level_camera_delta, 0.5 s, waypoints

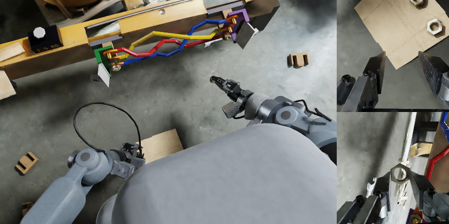R 159 991 285, -61 53 59, -44 -84 30, 25. L -104 1107 44, 37 92 16, -26 27 -93, 42. Camera 1206, 0 98 17, 100 0 0

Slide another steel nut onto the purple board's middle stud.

R541452577535507517475 L514543453468510502500
